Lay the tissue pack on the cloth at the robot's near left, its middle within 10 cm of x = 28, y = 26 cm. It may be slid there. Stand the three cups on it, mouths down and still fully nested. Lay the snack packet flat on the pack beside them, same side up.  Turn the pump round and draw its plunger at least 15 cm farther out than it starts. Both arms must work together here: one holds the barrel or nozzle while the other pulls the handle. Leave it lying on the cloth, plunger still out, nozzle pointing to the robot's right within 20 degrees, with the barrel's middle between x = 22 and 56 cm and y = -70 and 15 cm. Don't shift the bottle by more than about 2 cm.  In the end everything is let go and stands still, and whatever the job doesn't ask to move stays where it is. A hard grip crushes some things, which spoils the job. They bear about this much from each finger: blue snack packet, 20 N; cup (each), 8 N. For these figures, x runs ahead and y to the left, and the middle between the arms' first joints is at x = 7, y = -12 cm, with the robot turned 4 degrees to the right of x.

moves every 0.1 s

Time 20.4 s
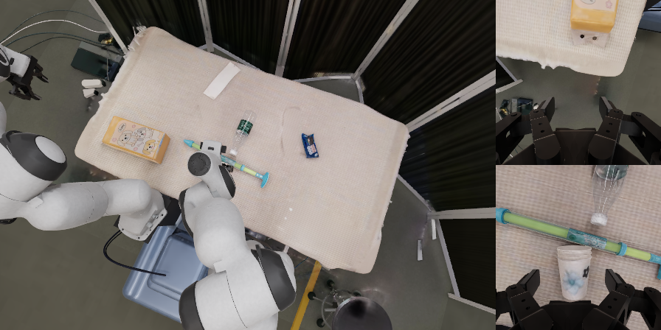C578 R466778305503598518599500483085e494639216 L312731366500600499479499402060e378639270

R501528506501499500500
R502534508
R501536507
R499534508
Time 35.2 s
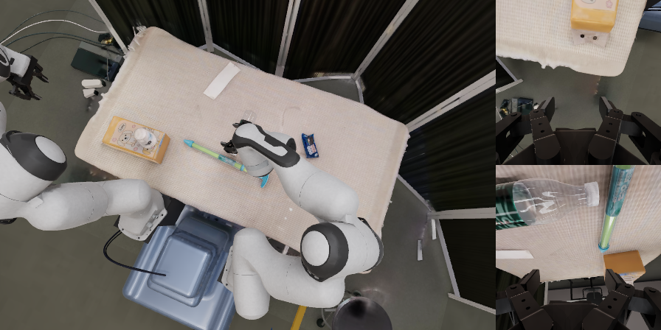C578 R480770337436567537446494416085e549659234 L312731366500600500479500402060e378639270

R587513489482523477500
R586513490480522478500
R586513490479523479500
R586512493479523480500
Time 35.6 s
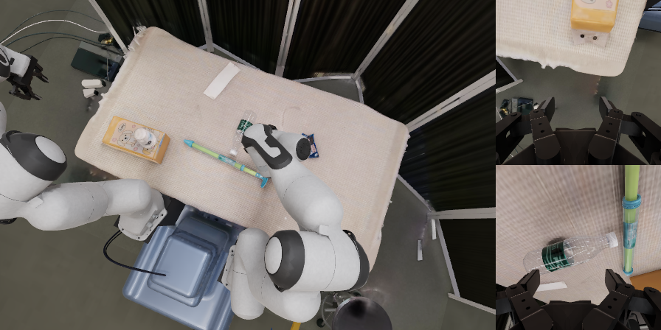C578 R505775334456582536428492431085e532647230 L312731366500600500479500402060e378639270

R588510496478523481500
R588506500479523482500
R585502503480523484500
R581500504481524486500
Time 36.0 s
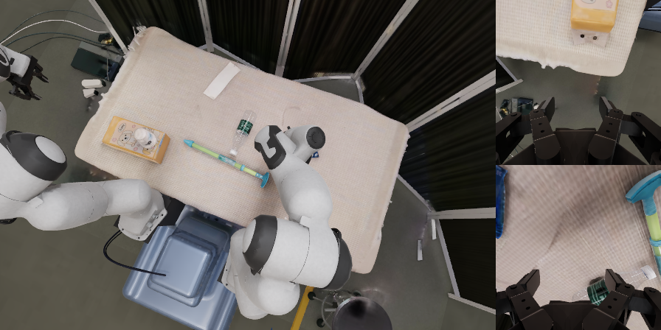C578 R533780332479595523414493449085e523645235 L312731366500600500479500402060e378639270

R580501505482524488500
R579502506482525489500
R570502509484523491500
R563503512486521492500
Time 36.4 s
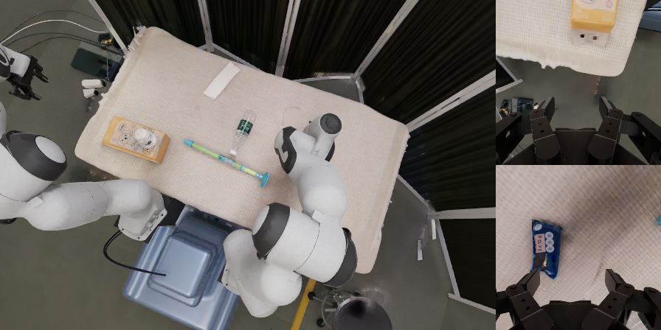C578 R558782329495600508405497469085e528648238 L312731366500600500479500402060e378639270

R545502514490516494500
R531500515493513496500
R515498515496509498500
R506495514498506498500
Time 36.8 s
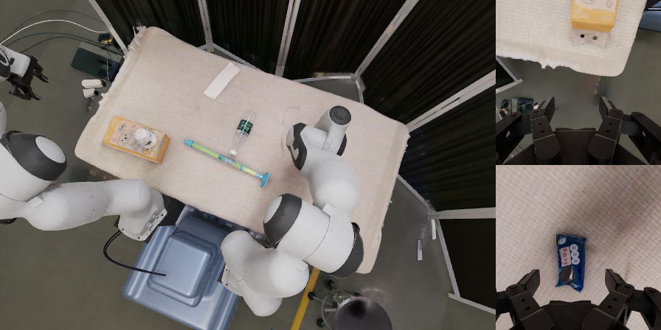C578 R568784330498600501402499479085e533651242 L312731366500600500479500402060e378639270

R501493512499504498500
R500491511499503498500
R500491510499503499500
R500491510500503499500
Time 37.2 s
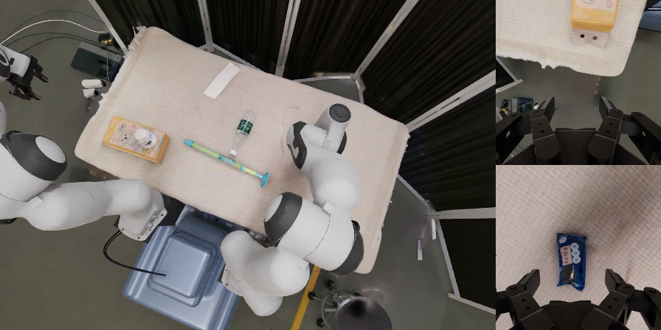C578 R568784331499600500402499481085e533652243 L312731366500600500479500402060e378639270

R500492509
R500495506
R500497502
hold
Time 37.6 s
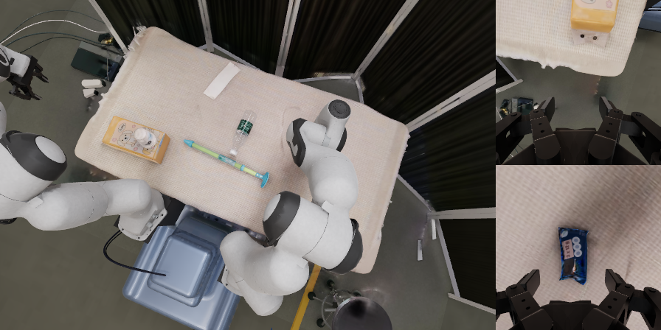C578 R568782333500600500402500482085e533652244 L312731366500600500479500402060e378639270

hold
hold
hold
hold
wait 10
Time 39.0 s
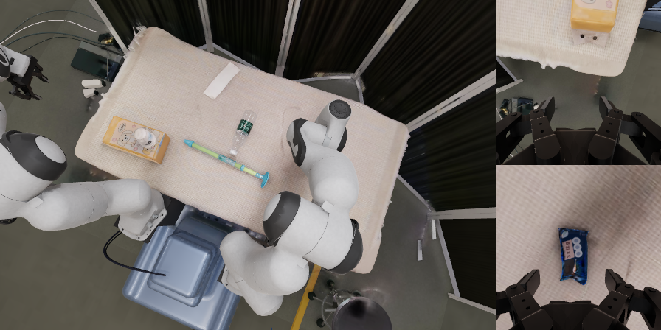C578 R568782333500600500401500483085e533652244 L312731366500600500479500402060e378639270

hold
R499504499
R499508500
R499520501
R500532503
R502541505
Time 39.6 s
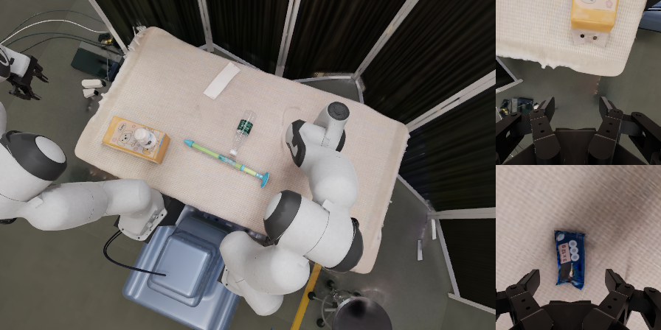C578 R567786332499600499402498482085e534653245 L312731366500600500479500402060e378639270

R504547506
R504546507
R505542508
R505533509
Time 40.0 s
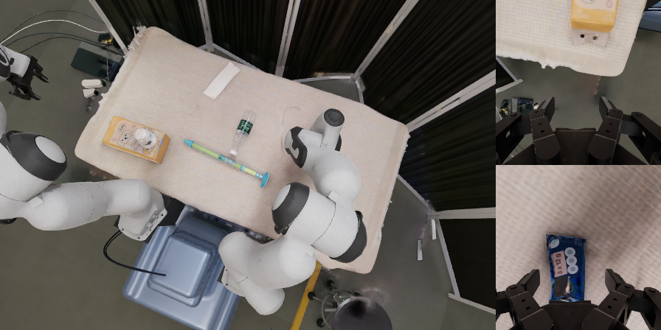C578 R566798331498600499402497482085e538657249 L312731366500600500479500402060e378639270

R506525510
R507516511501501497500
R508510511501501497500
R508507511501500497500
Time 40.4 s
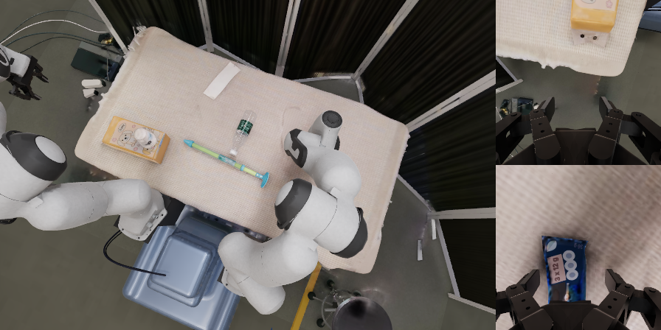C578 R566801331498600498402498482085e540660251 L312731366500600500479500402060e378639270

R507506510502500497500
R507506509501500497464
R507507508501501498464
R505506507501501499468
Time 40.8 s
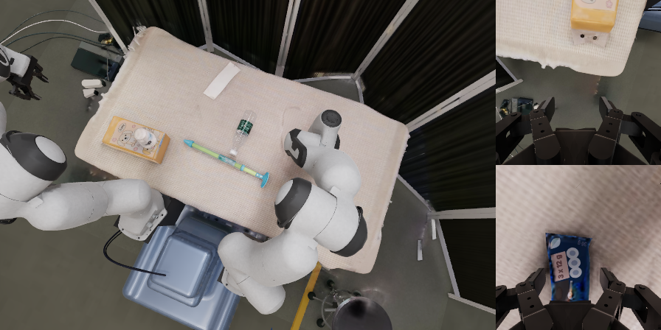C578 R567802332500600499402499482066e540660252 L312731366500600500479500402060e378639270

R503506506501501499478
R502504503501500499488
R501501502
R500496499
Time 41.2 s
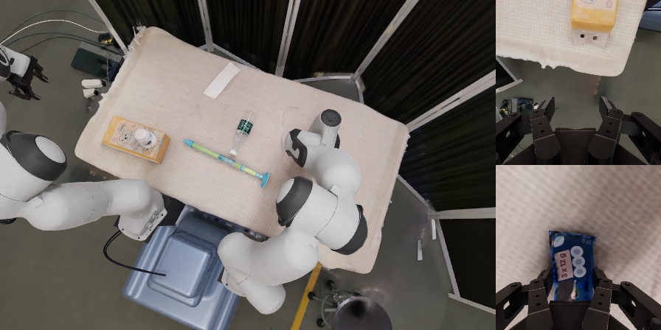C578 R568802333500600499402500482049e540661253 L312731366500600500479500402060e378639270

R500493499
R499485499
R499477498
R498468497
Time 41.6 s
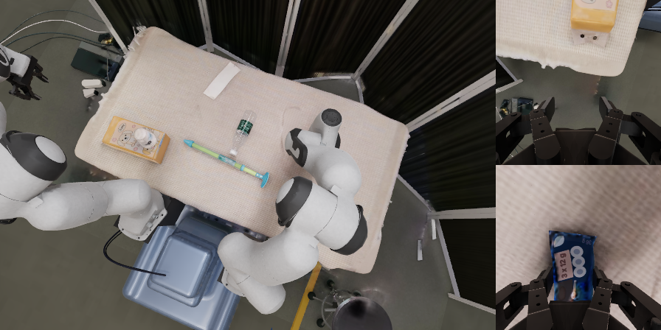C578 R569801335501600501402501482049e540661252 L312731366500600500479500402060e378639270

R497460496
R495461493
R494466491
R494475488498499503500
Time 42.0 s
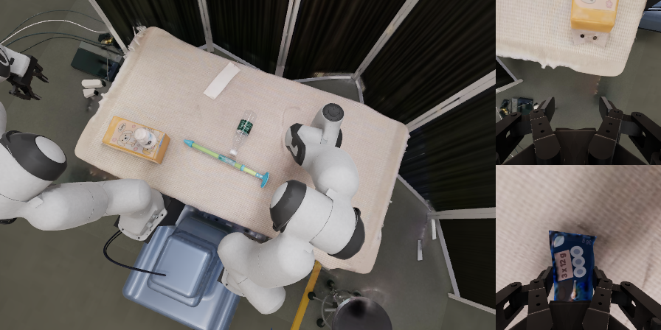C578 R569793337503600502401503484049e537657250 L312731366500600500479500402060e378639270

R494484487498498503500
R493490486498498503500
R493492486498498503500
R493492487498498503500
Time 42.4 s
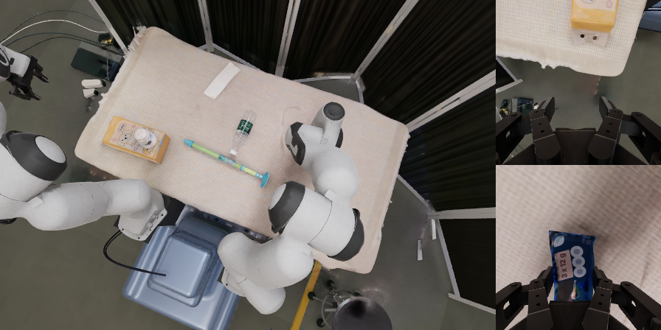C578 R569792336503600501401503484049e536656249 L312731366500600500479500402060e378639270

R493492487498498503500
R494492488499498503500
R496493491
R498495494
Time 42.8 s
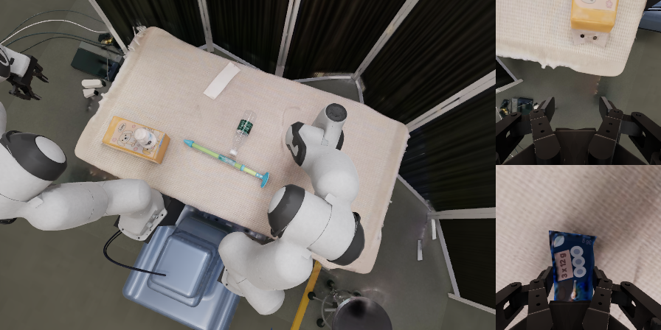C578 R568790334500600500402500482049e535655247 L312731366500600500479500402060e378639270

R499498498
hold
R499502502
R500502502
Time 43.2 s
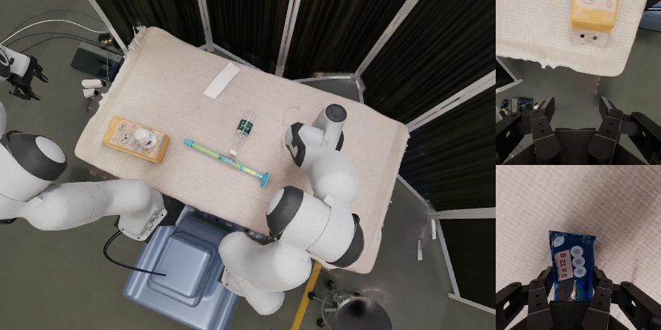C578 R567789333500600500402500482049e535654247 L312731366500600500479500402060e378639270

R501502502
R501502502
R501502502
R501502502
R501502502
R501502502
R501502502
R501502502
R501501502
R501501502
R501500503
R501500503
R501500502
hold
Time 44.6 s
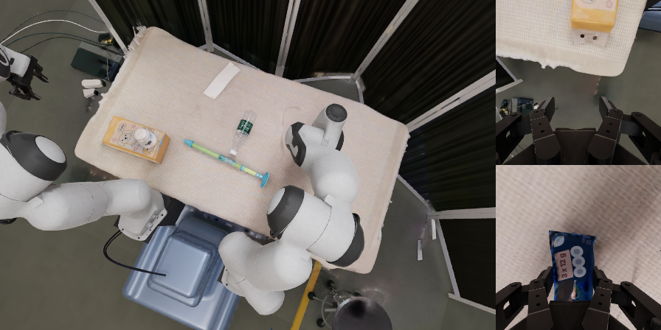C578 R568790333500600500402500482049e535655247 L312731366500600500479500402060e378639270

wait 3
R492498500500499499500
R484495501500498499500
R462488501500495499500
R443482501500492499500
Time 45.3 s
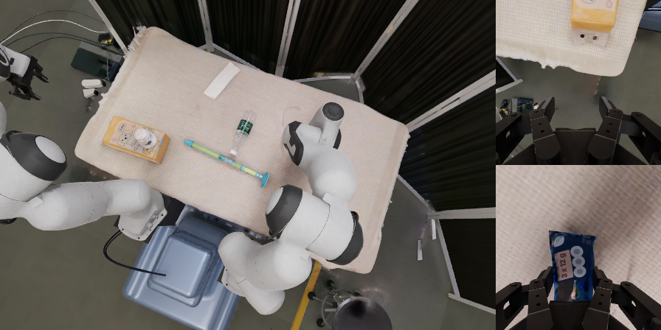C578 R563789335499600500402499479049e533654247 L312731366500600500479500402060e378639270

R426475498500490499500
R419469494499489498500
R418466491499488497500
R420466487499488497500
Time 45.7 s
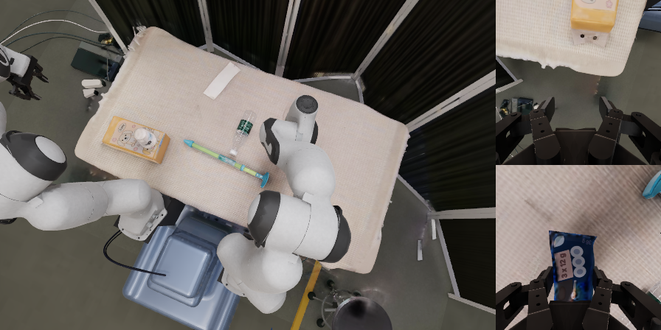C578 R538783339497600501406498467049e524649246 L312731366500600500479500402060e378639270

R422467485498489497500
R424469484498489497500
R426470485498488497500
R426471486498488496500
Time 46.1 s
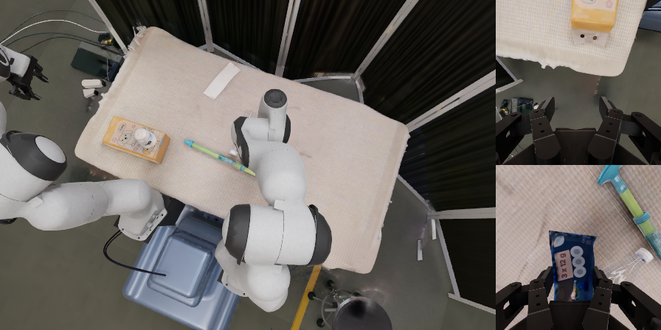C578 R513774340497600501410498456049e512645242 L312731366500600500479500402060e378639270

R427472486498488496500
R427473487499488496500
R428474488499489497500
R428474490499490497500
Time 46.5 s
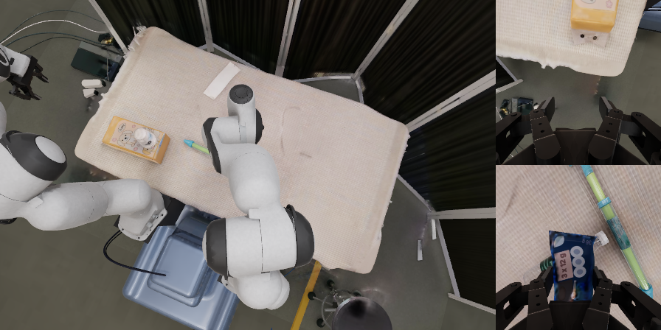C578 R488767339497600501418498443049e503643239 L312731366500600500479500402060e378639270

R428474492499491497500
R427475494499491497500
R427476495498491497500
R427477496498491497500
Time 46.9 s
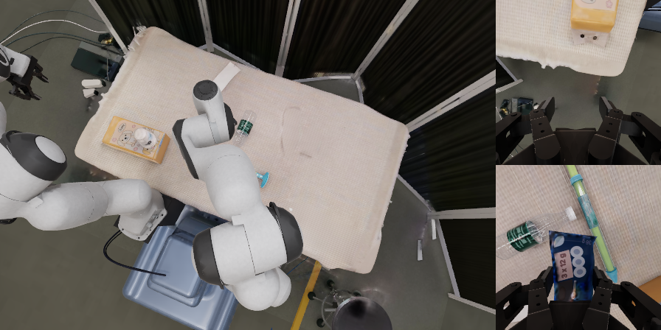C578 R467761339497600501425499434049e499642237 L312731366500600500479500402060e378639270

R427479499498490497500
R427481501499490497500
R426484503499490497500
R425485504498490497500
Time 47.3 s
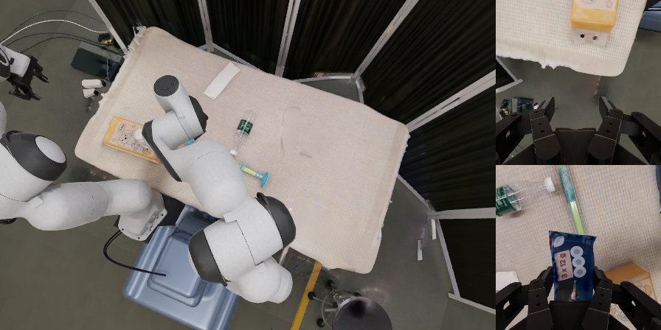C578 R440752338498600501435500424049e496644242 L312731366500600500479500402060e378639270

R424486505498490498500
R423487506498491498500
R423487507498491498500
R422487508499491498500
